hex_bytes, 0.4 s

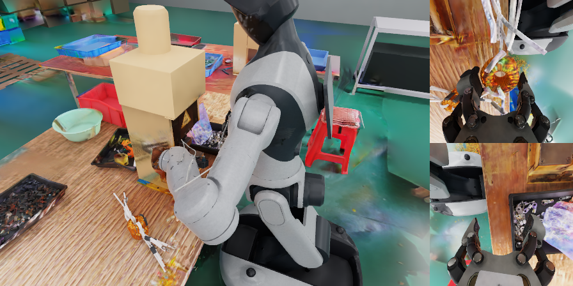R 100 804 1082, -23 85 -47, -90 -1 44, 99. L -57 791 649, 23 94 23, 90 -12 -42, 75. Camera 951, 1 63 78, 100 -1 0

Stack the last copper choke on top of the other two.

8008008008008008002ED6377C568781D795756B83
